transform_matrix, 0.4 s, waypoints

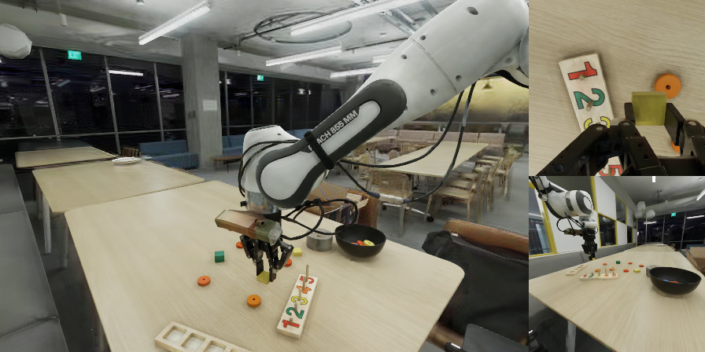R 565 183 107, -1 -1 -100, 98 20 -2, 30. Camera 180 566 482, 69 -68 -24, -70 -71 -1
matrix: -0.196 0.980 -0.015 0.565 0.981 0.196 -0.007 0.183 -0.004 -0.016 -1.000 0.107; gripper: 0.030

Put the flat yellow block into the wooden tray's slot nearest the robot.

matrix: -0.287 0.958 -0.012 0.535 0.958 0.287 -0.004 0.253 0.000 -0.012 -1.000 0.110; gripper: 0.000
